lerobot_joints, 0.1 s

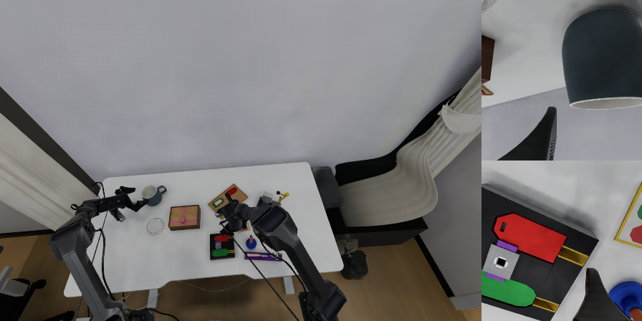R joints 36 137 -84 -2 42 12, 327 -58 61, -2 -3 -100, 45 -89 1, 36. L joints 30 147 -100 -68 52 -61, 527 400 111, 56 -53 -64, 69 72 0, 99. Camera -44 -66 1058, 61 -4 -79, -9 -100 -2
{"right_j1.pos": 36.0, "right_j2.pos": 137.4, "right_j3.pos": -83.7, "right_j4.pos": -1.6, "right_j5.pos": 41.9, "right_j6.pos": 12.1, "right_grip.pos": 36, "left_j1.pos": 29.5, "left_j2.pos": 147.2, "left_j3.pos": -100.2, "left_j4.pos": -67.7, "left_j5.pos": 51.9, "left_j6.pos": -60.9, "left_grip.pos": 99}

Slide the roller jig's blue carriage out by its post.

{"right_j1.pos": 26.4, "right_j2.pos": 134.2, "right_j3.pos": -81.4, "right_j4.pos": -1.6, "right_j5.pos": 41.0, "right_j6.pos": -14.3, "right_grip.pos": 34, "left_j1.pos": 29.5, "left_j2.pos": 147.2, "left_j3.pos": -100.2, "left_j4.pos": -67.7, "left_j5.pos": 51.9, "left_j6.pos": -60.9, "left_grip.pos": 100}
